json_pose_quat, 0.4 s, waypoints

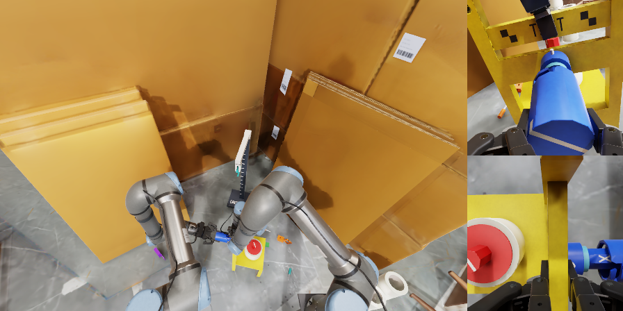R 416 5 335, -14 3 -99, 21 98 0, 18. L 443 122 279, -12 -93 -35, -96 20 -20, 55. Camera -73 52 1576, 70 -1 -72, 0 -100 2
{"right": {"position": [0.416, 0.005, 0.335], "rotation": [0.069, -0.104, -0.992, -0.008], "gripper": 0.018}, "left": {"position": [0.443, 0.122, 0.279], "rotation": [0.385, 0.472, -0.672, 0.423], "gripper": 0.055}}

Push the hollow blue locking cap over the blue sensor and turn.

{"right": {"gripper": 0.000}, "left": {"position": [0.436, 0.095, 0.278], "rotation": [0.387, 0.472, -0.671, 0.422], "gripper": 0.015}}
